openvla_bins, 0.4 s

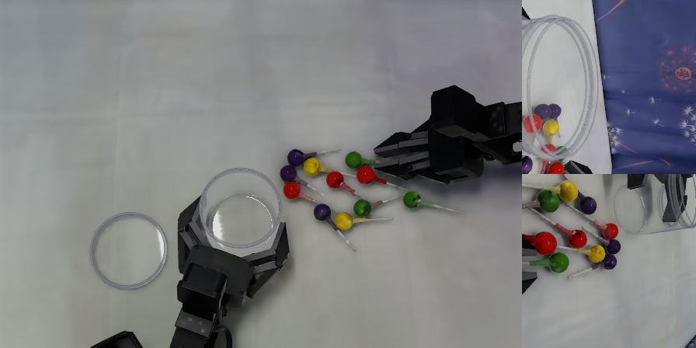R 172 -20 883, -74 16 65, 4 -96 29, 16. L -20 42 834, 32 -84 44, 94 31 -9, 99. Camera 862, 0 -29 -96

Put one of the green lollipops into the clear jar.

126 125 127 130 126 128 36 128 128 128 128 128 128 190
